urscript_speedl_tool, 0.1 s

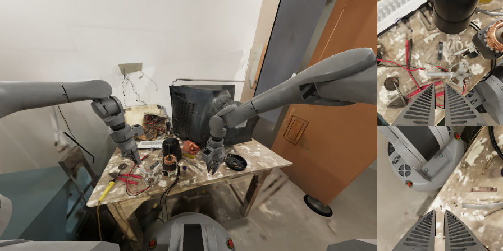R 140 544 460, -1 100 1, -73 -1 69, 19. L -287 461 451, 7 99 12, 85 0 -53, 19. Base. Camera 589, 0 45 89, 100 -1 0

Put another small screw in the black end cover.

speedl(in_tool([0.008, -0.002, 0.047, 0.04, 0.00, -0.11]), a=5) # right
rq_move(214) # right
speedl(in_tool([0.000, 0.000, 0.000, 0.00, 0.00, 0.00]), a=5) # left
rq_move(214) # left
set_base([0.000, 0.000, 0.00])
